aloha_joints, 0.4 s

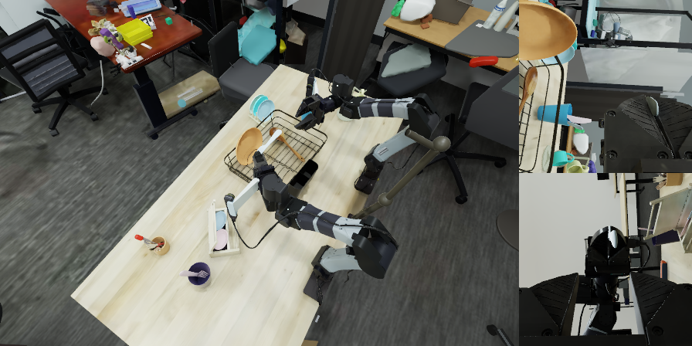R joints -8 71 41 26 -70 87, 333 -118 293, 46 89 -2, -4 0 -100, 50. L joints -5 67 39 24 36 -88, 380 99 281, 75 -65 -7, 6 -4 100, 2. Camera 63 583 1060, 29 -46 -84, -85 -53 0
[-0.092, 1.178, 0.684, 0.423, 0.622, -1.542, 0.02, -0.136, 1.232, 0.708, 0.447, -1.227, 1.524, 0.53]

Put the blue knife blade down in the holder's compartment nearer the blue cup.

[-0.216, 1.190, 0.663, 0.536, 0.551, -1.586, 0.00, -0.135, 1.225, 0.708, 0.461, -1.209, 1.520, 0.54]
